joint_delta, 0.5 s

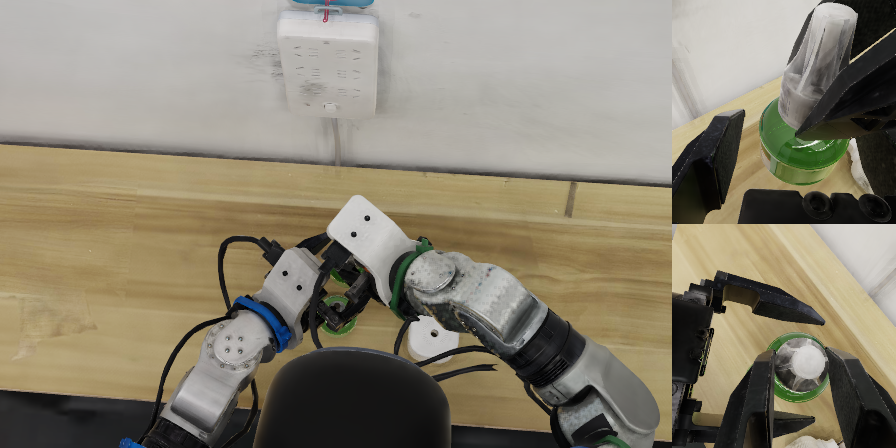R joints -55 -29 41 -12 52 67 -2, 278 28 152, 31 56 -77, 87 -50 -1, 26. L joints -6 15 -17 -8 -5 14 -19, 281 27 124, 72 -59 -36, -63 -78 2, 62. Camera 15 7 1175, 28 4 -96, 14 -99 0

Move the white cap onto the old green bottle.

R500500499499500500500490 L500500495475506545511501
